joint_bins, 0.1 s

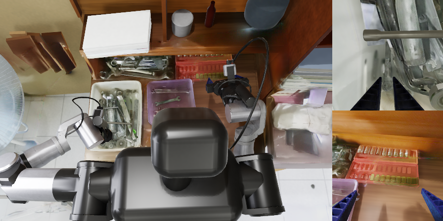R joints -10 -7 -6 -138 -13 86 -92, 438 -223 194, 80 11 -60, 13 -99 0, 103. L joints -10 77 -37 -131 46 71 37, 234 311 33, 17 3 -98, -9 -99 -5, 21. Camera -40 15 1210, 32 0 -95, -4 -100 -1

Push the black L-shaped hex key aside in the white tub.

128 128 128 128 128 128 128 255 129 127 126 129 124 126 130 54
